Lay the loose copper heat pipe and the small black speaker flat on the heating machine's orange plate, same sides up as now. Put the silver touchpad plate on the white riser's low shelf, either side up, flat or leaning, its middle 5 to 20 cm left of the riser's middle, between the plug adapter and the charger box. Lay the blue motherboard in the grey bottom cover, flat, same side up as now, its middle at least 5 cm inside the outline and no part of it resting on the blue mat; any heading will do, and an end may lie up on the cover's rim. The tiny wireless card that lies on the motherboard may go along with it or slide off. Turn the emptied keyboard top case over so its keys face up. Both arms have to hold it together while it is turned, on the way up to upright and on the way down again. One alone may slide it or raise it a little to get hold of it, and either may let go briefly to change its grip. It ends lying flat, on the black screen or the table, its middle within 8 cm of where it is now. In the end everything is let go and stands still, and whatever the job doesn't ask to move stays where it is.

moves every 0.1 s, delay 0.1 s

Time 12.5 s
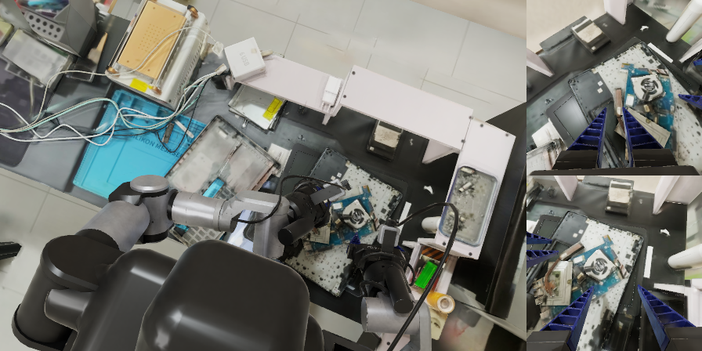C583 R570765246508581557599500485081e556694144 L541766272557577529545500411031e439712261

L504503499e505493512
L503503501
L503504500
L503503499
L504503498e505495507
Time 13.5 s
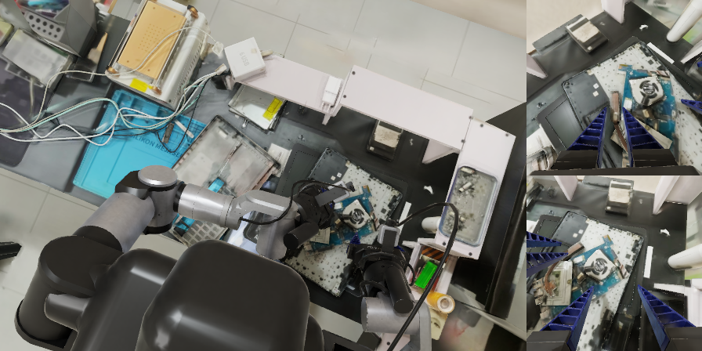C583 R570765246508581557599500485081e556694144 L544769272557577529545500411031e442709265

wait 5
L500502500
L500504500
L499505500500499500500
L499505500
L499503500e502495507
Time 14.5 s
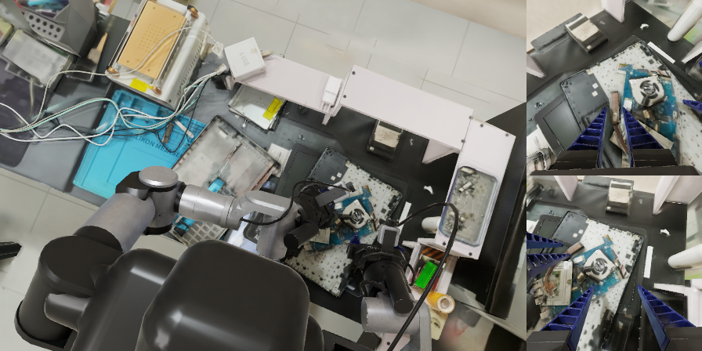C583 R570765246508581557599500485081e556694144 L545770271557577529546500411031e443709265

L500503500e503494508
L499504503502500500500
L498505502
L499505501500499500500
L499503501
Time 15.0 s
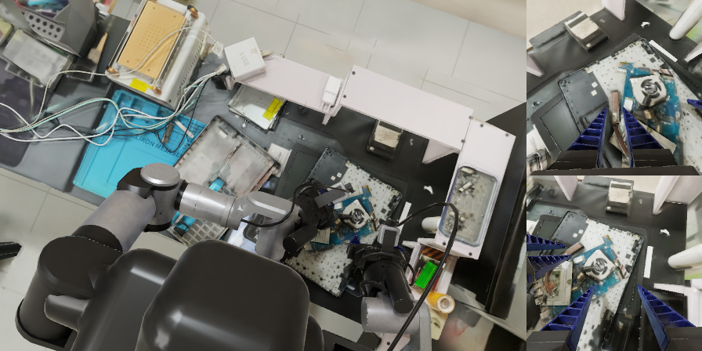C583 R570765246508581557599500485081e556694144 L545772271557577530547500412031e443708266

L500503500e503495505
L500504500e504494506
L499505502
L498506502500499501500
L498504502
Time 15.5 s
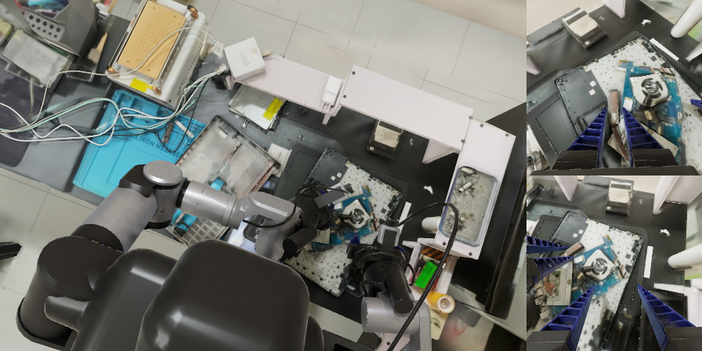C583 R570765246508581557599500485081e556694144 L545774271557577530547500412031e444707267

L499503501
L500504501
L500500500
L500500500
hold
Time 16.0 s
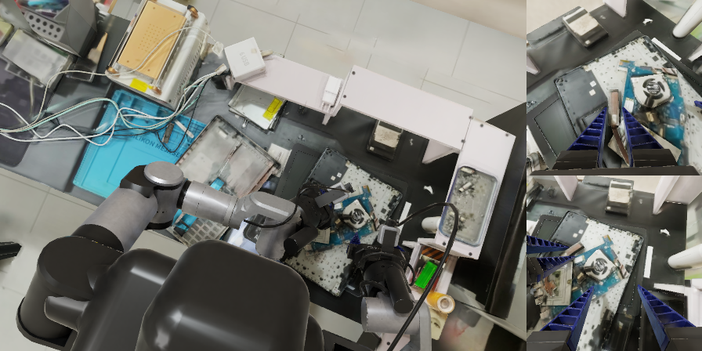C583 R570765246508581557599500485081e556694144 L545774271557577530547500412030e445707267

hold
L498500500
L498499500
L498499500500500499470
L498500501500500499470
L499501501500500500482
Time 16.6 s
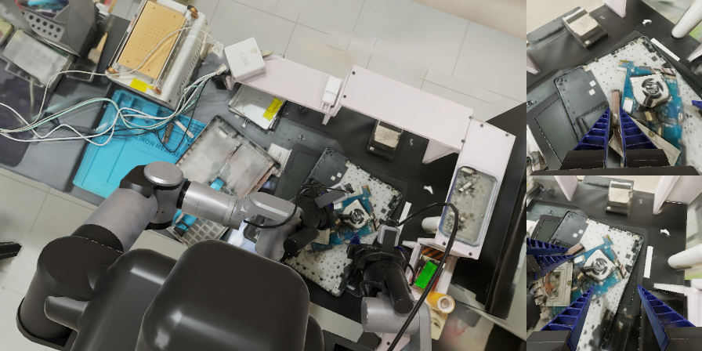C583 R570765246508581557599500485081e556694144 L545774271557576530547499412019e444707267

L499501501500500501482
L499501501500500500482
L499495501
L499490501
L501479500
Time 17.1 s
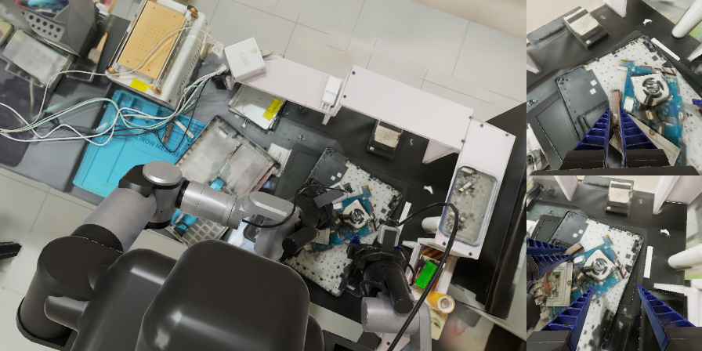C583 R570765246508581557599500485081e556694144 L544773271557577530547499412019e444707268

L501471501e504488514
L502480501e504490511
L502493501
hold
hold
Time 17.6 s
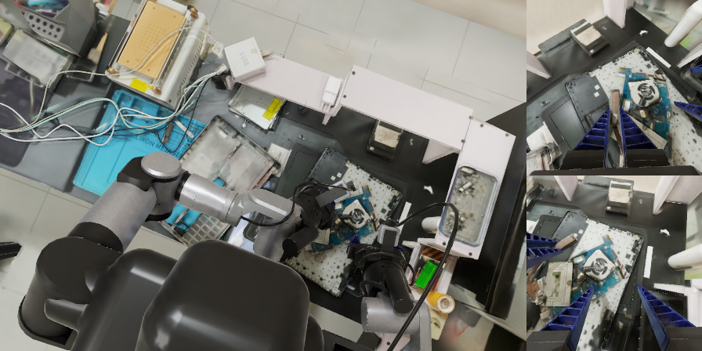C583 R570765246508581557599500485081e556694144 L545766271557576530547499412019e444704272

hold
L497496503
L493493506501500501490
L492491509
L492490508500499500490
L491490509
L492490508
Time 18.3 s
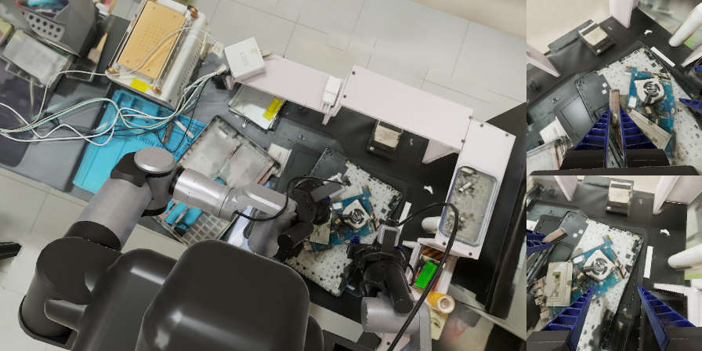C583 R570765246508581557599500485081e556694144 L540763275556577531548500412019e441702274

L492490508501499500490
L493491508
L493491507e493492510
L491491509e492491511
L492490508501500500490
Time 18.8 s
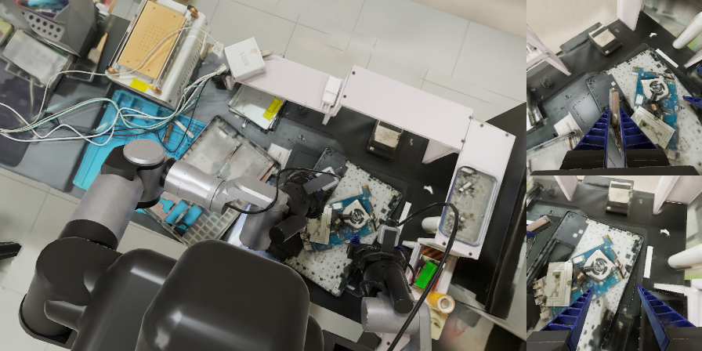C583 R570765246508581557599500485081e556694144 L536759279555577532549501413019e437700278

L492490508
L492490508500499499490
L491491508
L491491507500499500490
L492491508
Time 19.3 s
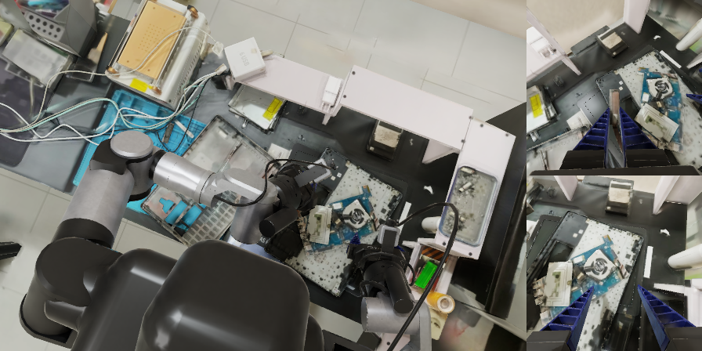C583 R570765246508581557599500485081e556694144 L530754283555577533551501414019e432697281

L493491508501499500490
L492491509
L492491508
L491490509
L492490508501499500490
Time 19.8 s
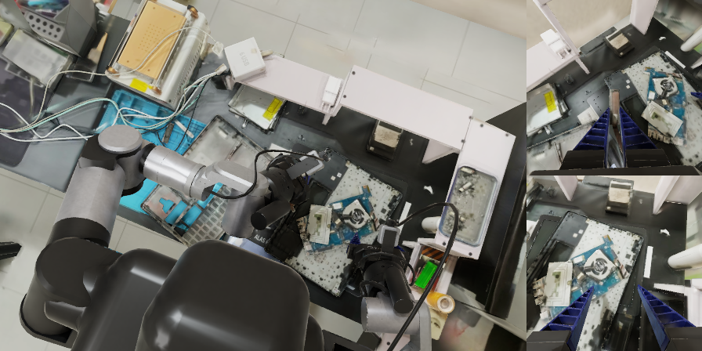C583 R570765246508581557599500485081e556694144 L525750287554577534552502414019e428695284

L492490509
L492491508
L492491509
L492491508500499500490
L492492508e491499500
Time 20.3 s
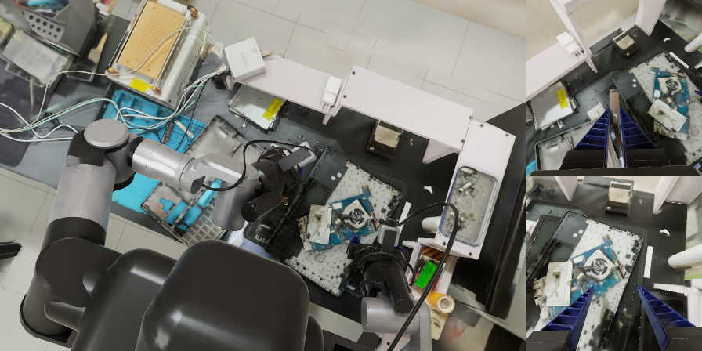C583 R570765246508581557599500485081e556694144 L521747291553577535553503415019e423692285

L491493509e490499500
L490494509500499500490
L490493509
L490493508501499500490
L491493508
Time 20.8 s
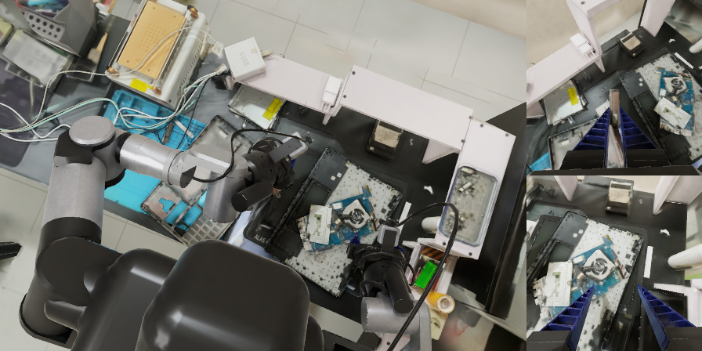C583 R570765246508581557599500485081e556694144 L515743296552577537554504416019e418690286

L491493508
L491494509
L490495509501499500490
L490496509
L490496509
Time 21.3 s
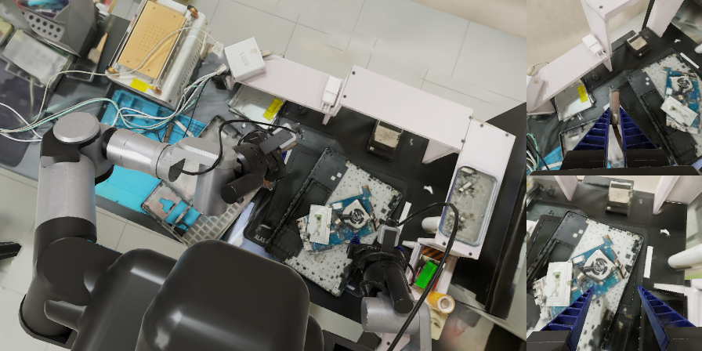C583 R570765246508581557599500485081e556694144 L511741300551577538555505417019e413687287

L490496509
L490496509500499500490
L490496509
L490495509
L490496509501499500490
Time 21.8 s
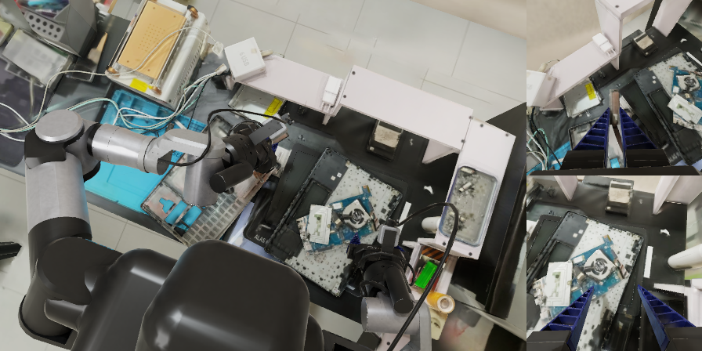C583 R570765246508581557599500485081e556694144 L504739305550577539556505417019e406684287

L490498509e490500496
L490499509e489500496
L489499510500499500490
L489498510
L489498510500499500490
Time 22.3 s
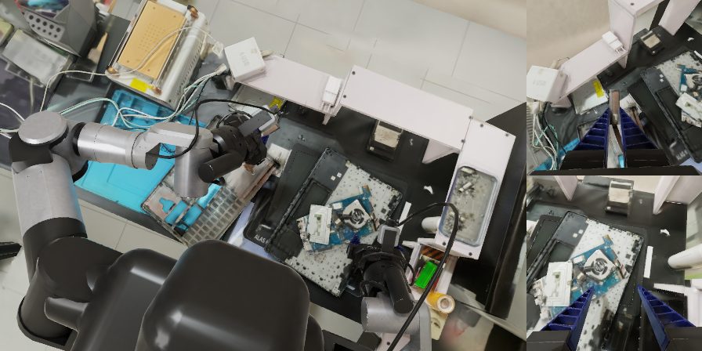C583 R570765246508581557599500485081e556694144 L499739310550577540557506418019e401682286

L489498510
L490498509501499500490
L490499510
L490500510
L489500510500499500490
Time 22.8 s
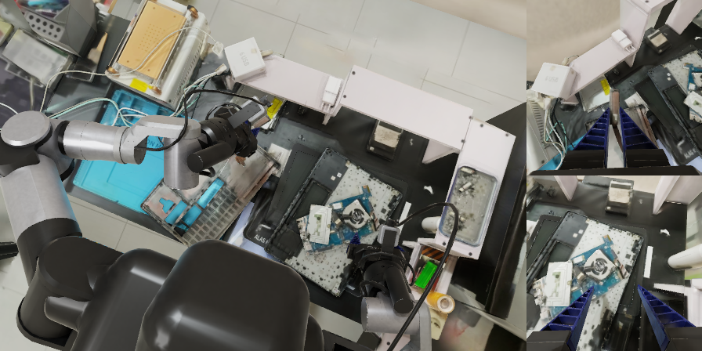C583 R570765246508581557599500485081e556694144 L494738314549577541558507419019e396679286

L489500510
L489500510501499500490
L488500511
L489500510
L490500510500498500490
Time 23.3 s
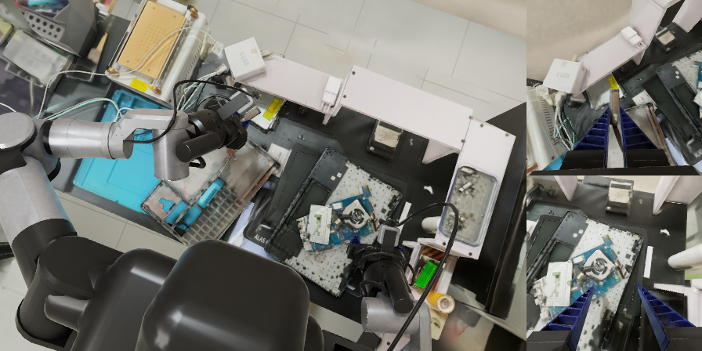C583 R570765246508581557599500485081e556694144 L487739319548577542559507419019e391676284

L489501510
L489500510
L489500511
L490500511501499500490e493499496
L489500511e493500495
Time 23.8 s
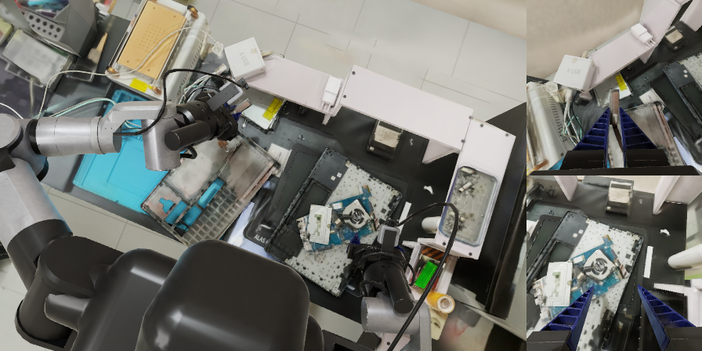C583 R570765246508581557599500485081e556694144 L482739324547577543560507421019e387673283

L489500510
L489500510501499500490
L489500510
L489500510501499501490
L489500511
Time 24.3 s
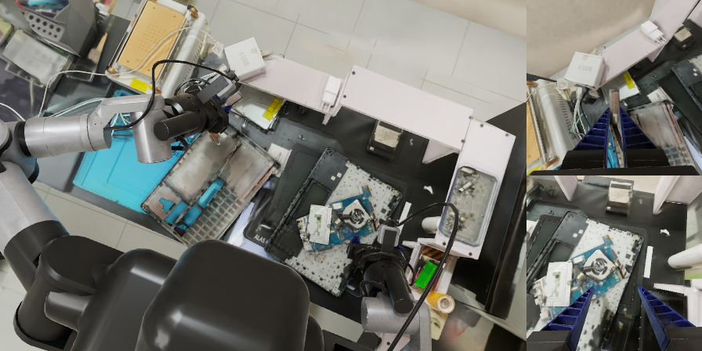C583 R570765246508581557599500485081e556694144 L477740328546577544561509421019e384671281

L489500510
L488500511500498500490
L489500511
L490500511
L489500511
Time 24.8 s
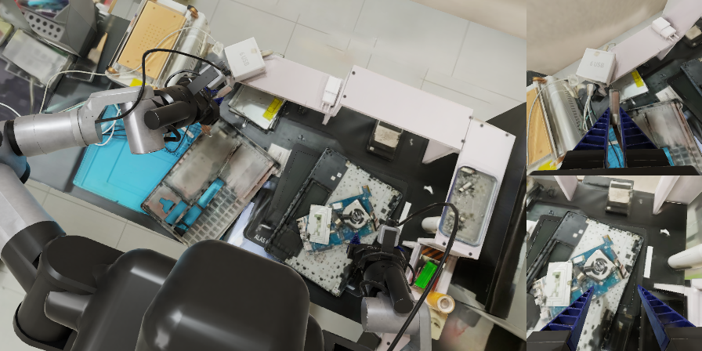C583 R570765246508581557599500485081e556694144 L471740334545577545562509422019e381668280

L489500511501499500490
L489499511
L489500510
L489500511501499500490
L489500511
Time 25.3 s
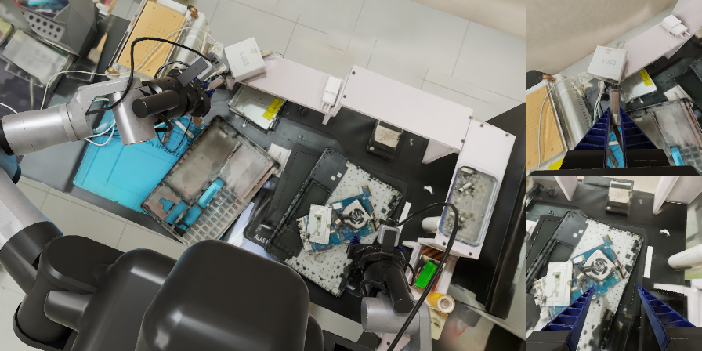C583 R570765246508581557599500485081e556694144 L466740338545577546563510423019e379666279

L489500511500499500490
L489500511500498501490
L489500510
L490499510
L489500511
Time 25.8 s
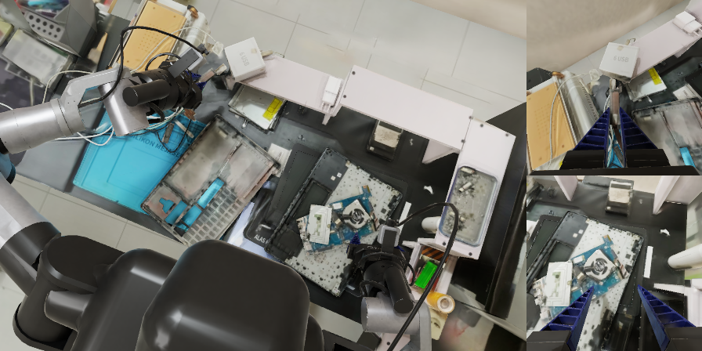C583 R570765246508581557599500485081e556694144 L460740343543577547564510424019e378664278

L489500511501499500490
L489500511
L489500510
L488500511501499500490
L489499511e498502498
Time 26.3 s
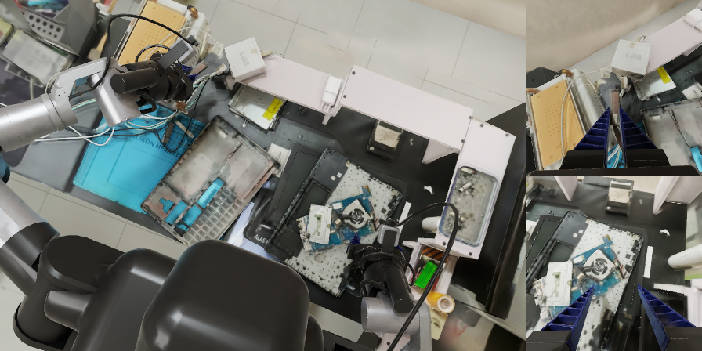C583 R570765246508581557599500485081e556694144 L454740349543576549565511425019e377662278

L489501510500499501490
L490500511
L491500511501499500490
L490500511
L489500510
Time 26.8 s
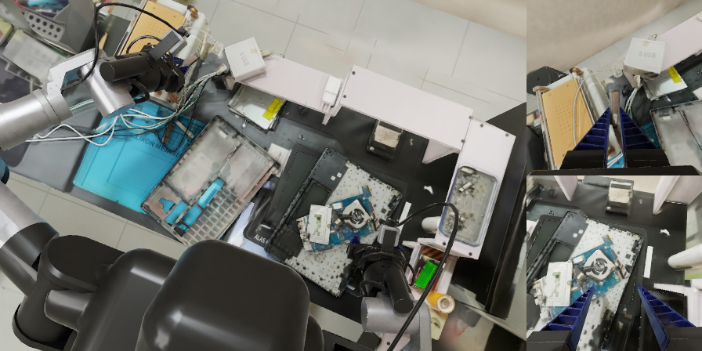C583 R570765246508581557599500485081e556694144 L449741354542576549566512426019e377662277

L488500510500498500490
L489499511
L489500511
L489499512501499501490
L489499511
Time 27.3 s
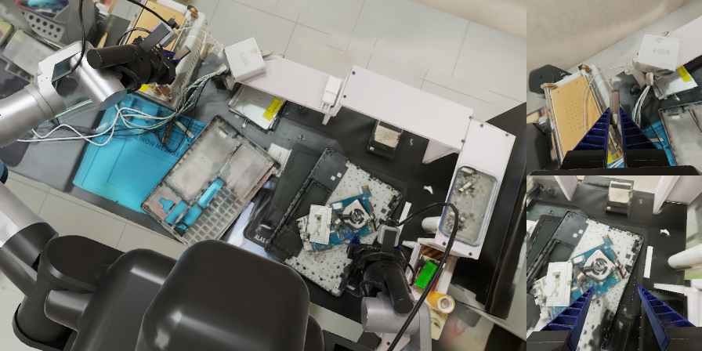C583 R570765246508581557599500485081e556695145 L443741359540576550567513427019e377662277

R495500501 L490500510
R489501503499499500500 L490500511501499500490
R484501504 L490500511
R484500505 L491500510
R484500504 L490500511500499500490
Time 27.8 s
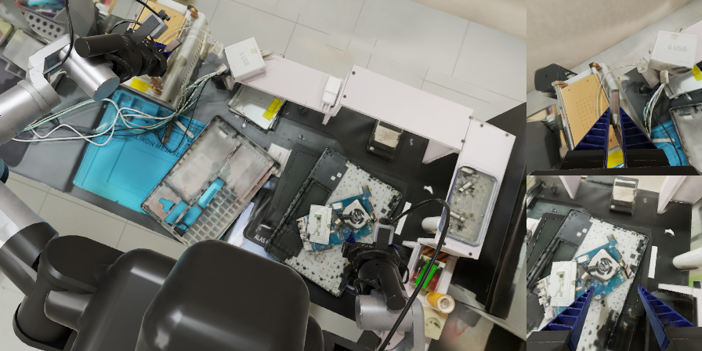C583 R565766247508582556599500486081e554697146 L437741364539576551568514428019e377662278

R484500504 L491499511
R484501504 L491499511501499500490
R485501504 L491499511
R485500504 L491500511
R485500504 L491500511
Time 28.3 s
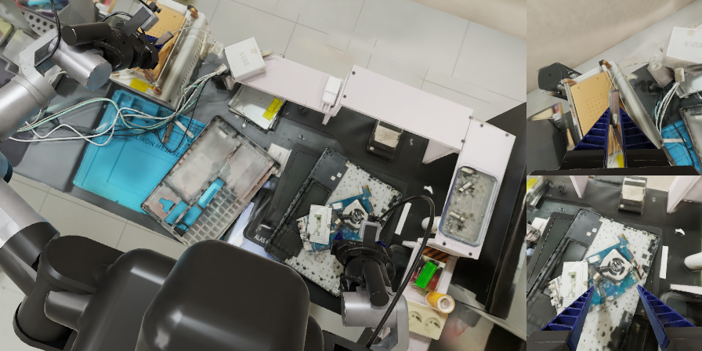C583 R559766248508582557599500486081e550700147 L432742369538576552568514428019e378663278

R484500504 L490500511
R484500504 L491499511500499499490
R484500504 L490499511
R484500504500499500500 L490499511
R484501504 L490500511
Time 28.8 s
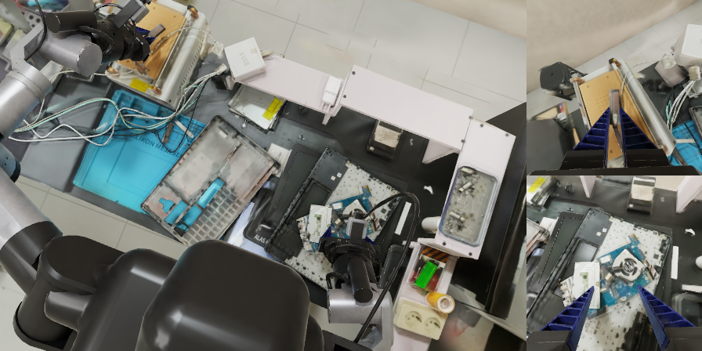C583 R551767250508582556599499486081e544703148 L426742374538576552569514429019e380665280

R485500504 L491500511
R486501503 L492503511
R487501503 L492505510
R487502503 L492506509
R487502503 L492506510
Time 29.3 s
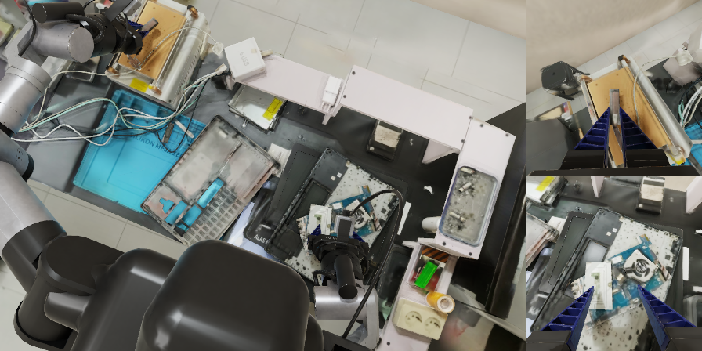C583 R545767252508582557599499487081e540706150 L421745379538576552569514429019e384669281

R487502503500499501500 L492507510
R487502502 L492507509
R490502502 L493505508
R489502502 L497508505
R490502502 L500511502
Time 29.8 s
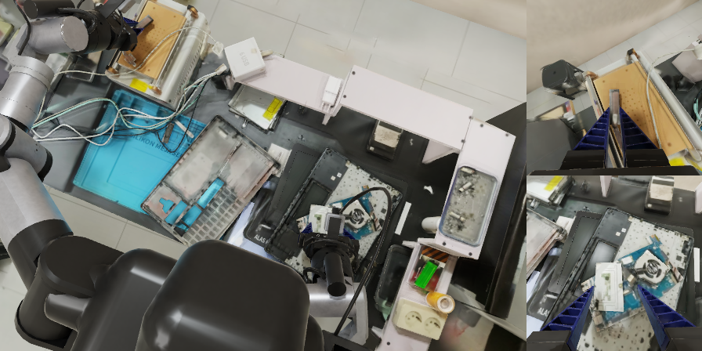C583 R540768253507582557599500488081e537707151 L418748382538576552569514429019e388673284

R492502501 L501509500
R495502500 L500506501
R496501501e504500500 L501505501
R497501500e505500500 L502503501500499500514
L502501501501500500510
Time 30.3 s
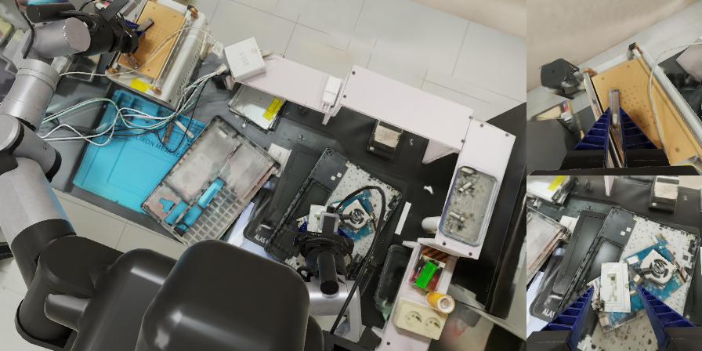C583 R537769253507582557599500488081e535708151 L417752383538576553569514429020e390675284

L502500500501501500508
hold
hold
hold
L500496499
L500492499
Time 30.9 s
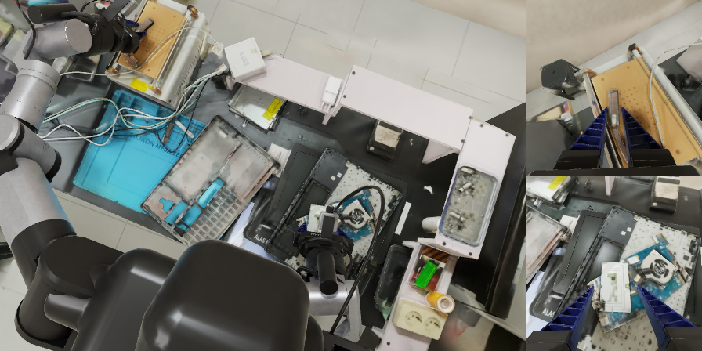C583 R537769253507582557599500488081e536708151 L418751382538576553569514429028e390675284

L498491499
L499493499
L498495498
L498495497e496501497
L497496497e495502496
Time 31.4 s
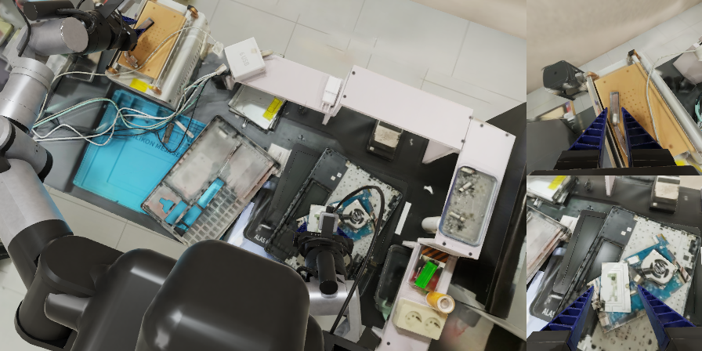C583 R537769253507582557599500488081e536707151 L417747382538576553569515429028e387673283

Re506499500 L499495498
Re506499500 L499496498
L497496498
L498496498
L498496498
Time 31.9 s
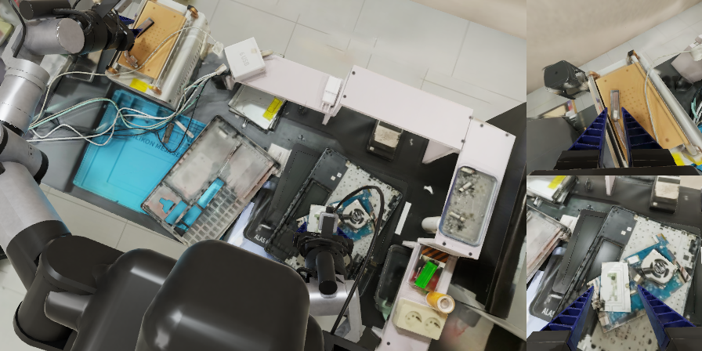C583 R537769253507582557599500488081e537707151 L417745381538576553569514429028e385672282

L498496498
L497496498
L498496498
L499496498
L498496498
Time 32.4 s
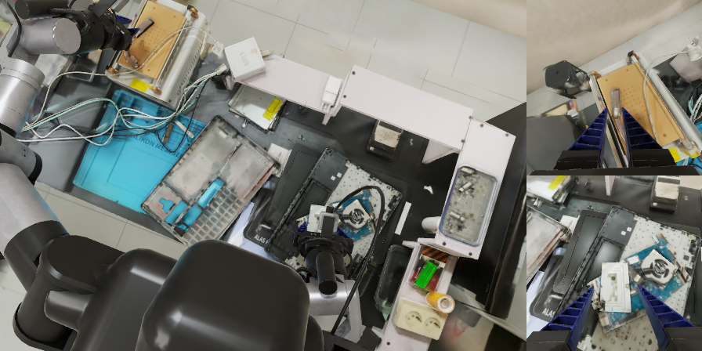C583 R537769253507582557599500488081e537707152 L416743380538576553569514429028e383671281

L498496499
L499498499
hold
hold
hold
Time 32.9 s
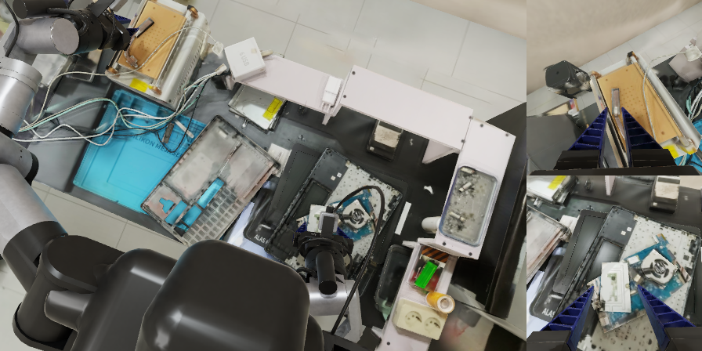C583 R537769253507582557599500488081e537707151 L415742380538576553569515429028e383670280

hold
R500502500
R500504499
R500506499500501500500
R500505498
R499505499
R499505499500502500500
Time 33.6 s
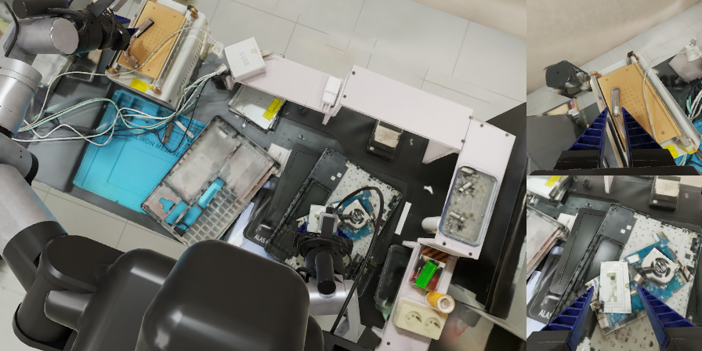C583 R537771253508582557599500487081e537707151 L415742380538576553569515429028e383670280

R499506499
R498505499
R500505499
R499505499e504499500
R499506499
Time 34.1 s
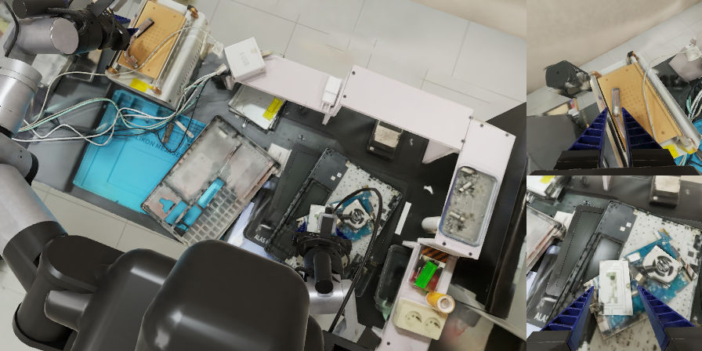C583 R537773253509582557599500485081e536707151 L415742380538576553569515429028e383670280

R500504500
R500504500
R500505501
R500500500
R500500500
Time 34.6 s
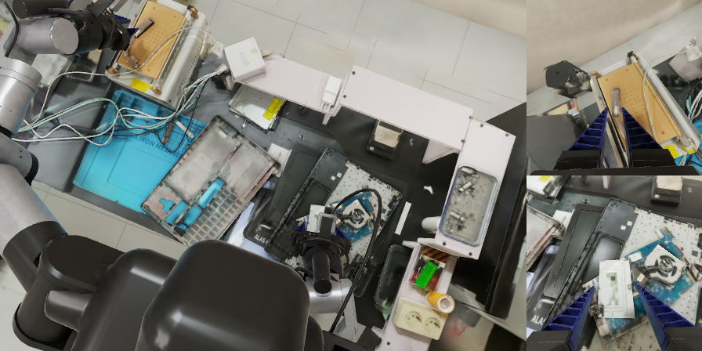C583 R537774253509582557599500486081e537707151 L415742380538576553569515429028e383670280

hold
hold
R499500499
R499499498
R499499498501500500468
R500499499501500500468
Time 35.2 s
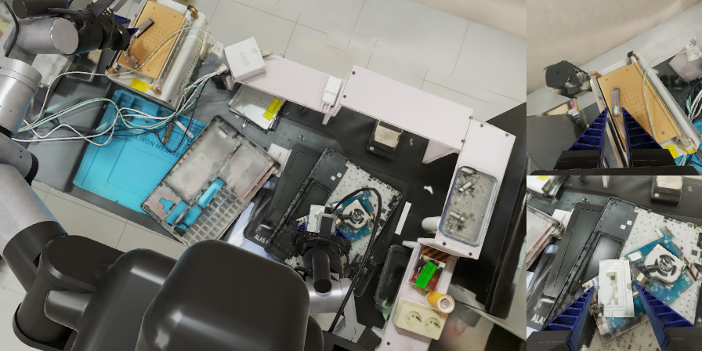C583 R537774253509582557599500485075e537707152 L415742380538576553569515429028e383670280

R500500499500500500481
R500500500500500500490
R500500500500500500490
R500500500500500500490
R500495500
R500489500
R500478501
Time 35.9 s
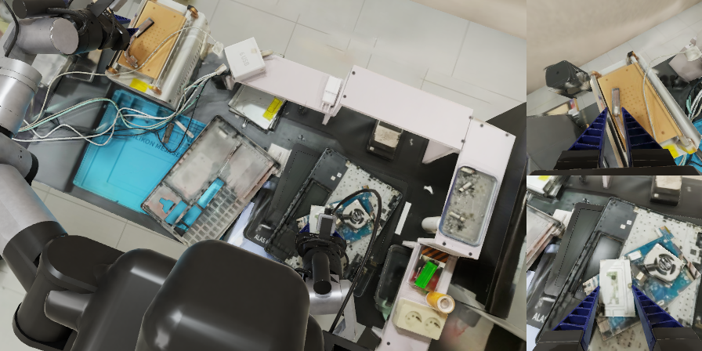C583 R536773253509582557599500485060e537707151 L415742380538576553569515429028e383670280

R500472501
R501481502
R501493502
hold
hold
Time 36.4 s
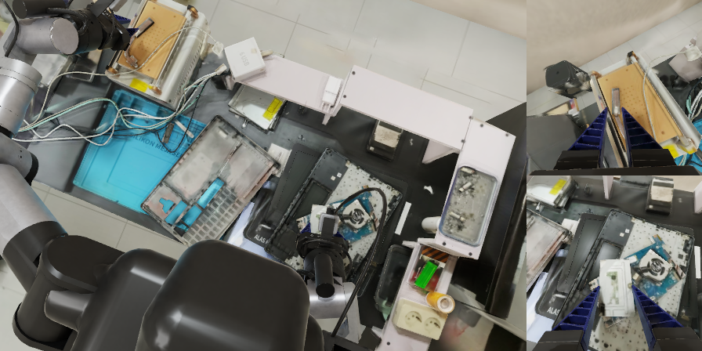C583 R537766253509582557599500485060e537707151 L415742380538576553569515429028e383670280

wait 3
R499497506
R497495512
R496494516
R495495514
R496496513500499500490
R495496514e509508517
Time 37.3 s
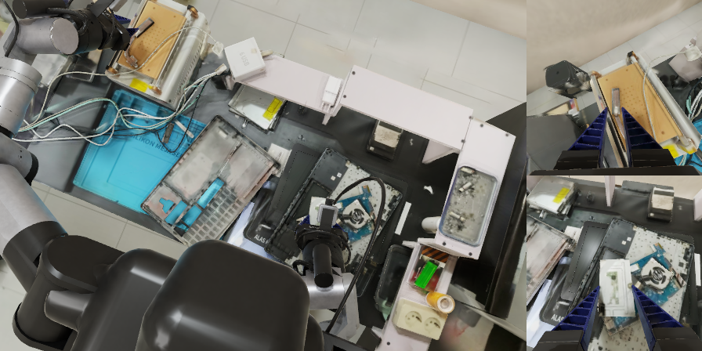C583 R535763259509582557599499486060e537711158 L415742380538576553569515429028e382670280

R496496514e511507518
R497497511
R497497511 L501500495499499500500
R495497512500499500490 L502500489499497500500
R495496514e509506519 L503501486
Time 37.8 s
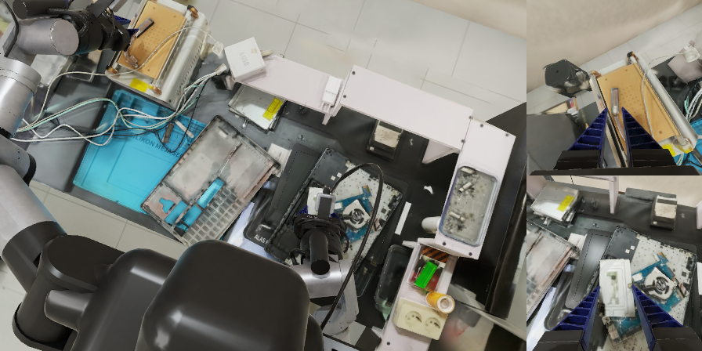C583 R534761264508581557599499486060e539714165 L416742379538576553571514431028e381669279

R495496514e511505520 L505502484499499500500
R496495514 L504502485499498500500
R495496514500499501490 L504501485499498501500
R495496514 L504502484499498500500
R498497511e509502517 L504501488
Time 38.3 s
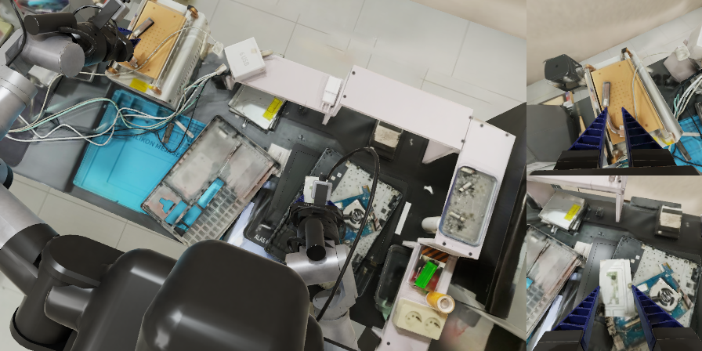C583 R532759271507581558599500488060e542717174 L417742372535576554574512434028e375664275

R497497511e512501518 L503502488499499501500
R497497512 L503501487499498500500
R496495514500499500490 L504501485499499500500
R495495513 L504502485499498500500
R497496514 L505501486
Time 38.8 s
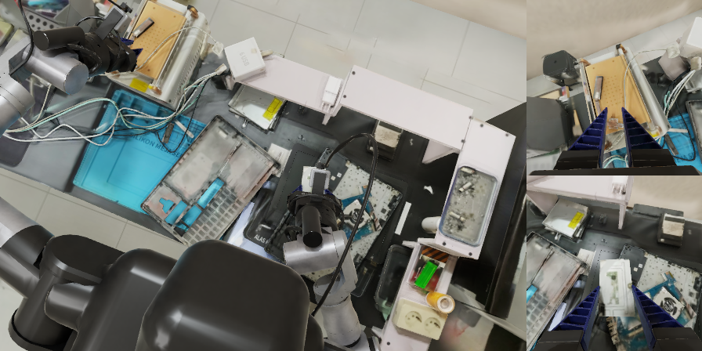C583 R530757278507581558599500488060e545718183 L419742365533577554577511437028e372660272

R497496514499499500490e511499522 L504502485499499500500
R497496514e514498522 L503502485499498500500
R498496511 L504501488
R496497510 L504501487499499500500
R495497512 L503501486499497500500
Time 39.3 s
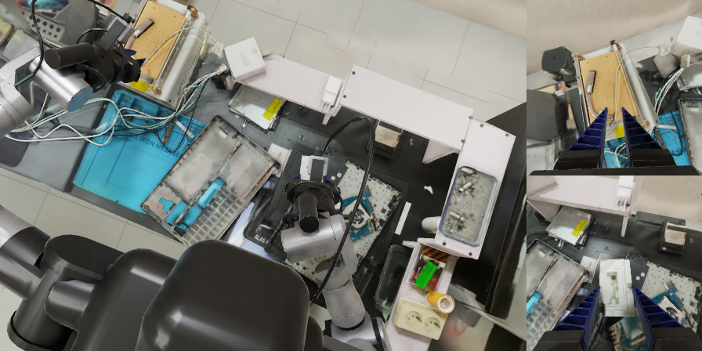C583 R529754284506582557599500489060e547718192 L421742358532578554579510440028e370656270

R496496514e509496519 L504501486
R497496514500499500490e512495520 L505500485499499500500
R498496514 L504500486499498500500
R496496513 L504500486499498500500
R496496513 L504501485499498500500
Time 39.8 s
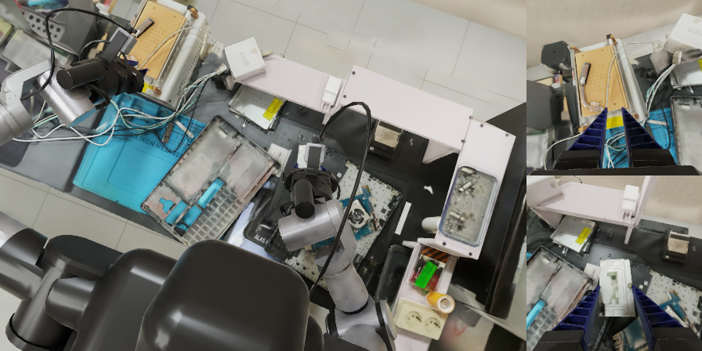C583 R527752291506582557600500490060e550716201 L422742351529579554582508444028e368653268

R497497511e509494516 L504500489e496501494
R498498511e512492517 L504500489500499500500
R498497513 L504500487500497499500
R497497515500499500490 L504501485
R496497514 L504501486499498500500
